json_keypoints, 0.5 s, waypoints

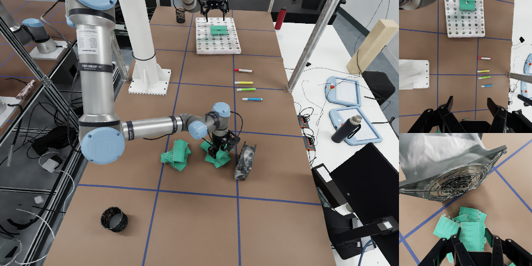R 493 -594 50, 5 -13 -99, -64 -77 7, 66. L 432 12 442, 13 -5 -99, 99 -1 13, 88. Camera 419 -1140 1004, -3 57 -82, 100 7 1
{"right": {"points": [487.8, -577.8, 168.5, 520.7, -561.2, 46.6, 466.2, -626.8, 52.9]}, "left": {"points": [416.8, 18.2, 560.6, 485.8, 11.5, 448.8, 379.1, 12.6, 434.7]}}

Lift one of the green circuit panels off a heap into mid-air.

{"right": {"points": [486.9, -575.5, 174.7, 518.6, -561.4, 53.3, 468.6, -621.8, 58.7]}, "left": {"points": [416.7, 18.1, 560.6, 485.6, 11.5, 448.8, 378.9, 12.5, 434.7]}}
